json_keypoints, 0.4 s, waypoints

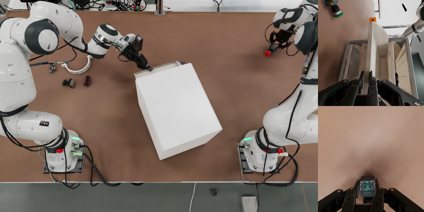R 642 -759 30, 0 -1 -100, -73 -68 1, 37. L 374 68 161, -63 -76 -19, -14 -14 98, 15. Camera -206 27 1063, 37 -1 -93, 0 -100 1
{"right": {"points": [642.3, -758.1, 150.4, 662.4, -739.8, 30.1, 621.0, -778.4, 30.7]}, "left": {"points": [449.4, 159.1, 184.0, 372.0, 66.0, 177.9, 376.7, 70.8, 143.8]}}

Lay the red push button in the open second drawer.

{"right": {"points": [641.9, -760.3, 159.7, 648.7, -753.3, 39.7, 634.2, -767.1, 39.7]}, "left": {"points": [487.8, 169.4, 180.6, 409.9, 78.1, 170.0, 412.0, 80.8, 150.3]}}
